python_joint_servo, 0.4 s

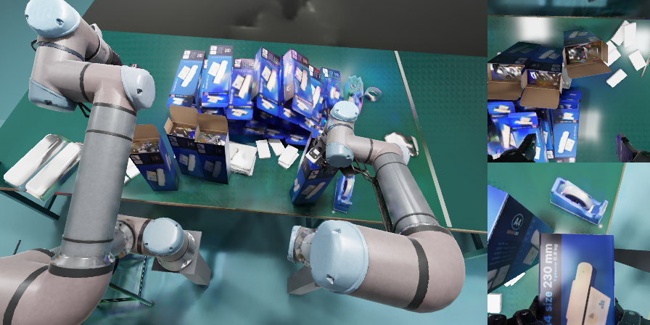R joints 82 -106 130 -115 -91 -112, 358 -224 342, 1 0 -100, -97 -24 -1, 72. L joints 87 -119 97 -94 -87 -1, 370 434 688, 46 4 -89, -1 100 3, 87. Camera -194 46 1226, 51 3 -86, 9 -100 2
right.servo_j([1.429, -1.847, 2.270, -1.999, -1.583, -1.948])
right.gripper.move(0.072)
left.servo_j([1.526, -2.078, 1.684, -1.638, -1.513, -0.025])
left.gripper.move(0.087)

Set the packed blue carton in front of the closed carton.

right.servo_j([1.440, -1.845, 2.272, -2.000, -1.584, -1.937])
right.gripper.move(0.050)
